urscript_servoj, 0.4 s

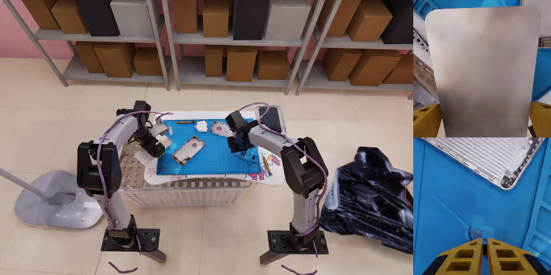R joints 30 114 80 -39 7 17, 384 -107 50, 32 4 -95, 22 -98 3, 4. L joints -5 106 79 -58 6 37, 357 261 85, 9 -12 -99, -68 -74 3, 78. Camera -153 7 956, 54 2 -84, 2 -100 -2
servoj([0.5305, 1.9874, 1.3959, -0.6769, 0.1255, 0.2887]) # right
rq_move(245) # right
servoj([-0.0899, 1.8484, 1.3869, -1.0149, 0.1129, 0.6481]) # left
rq_move(43) # left

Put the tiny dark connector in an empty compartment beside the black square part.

servoj([0.4497, 1.9081, 1.2976, -0.5711, 0.1751, 0.4007]) # right
rq_move(255) # right
servoj([-0.2367, 1.9416, 1.4671, -0.9692, 0.0884, 0.4776]) # left
rq_move(51) # left
